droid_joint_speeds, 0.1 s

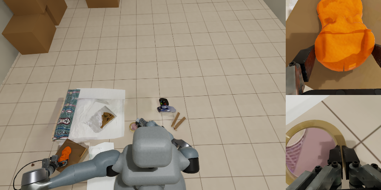R joints -44 80 -23 67 11 -31 -12, 461 120 52, 37 52 -77, 81 -58 0, 4. L joints 24 29 85 -84 -89 -14 32, 82 713 287, 45 3 -89, 6 -100 0, 75. Camera -99 22 1609, 51 1 -86, -3 -100 -3

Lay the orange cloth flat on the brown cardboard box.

[0.17, -0.06, -0.33, -0.10, 0.45, 0.09, 0.23, 1.00, -0.04, -0.06, 0.13, 0.06, -0.02, -0.09, 0.00, 0.29]
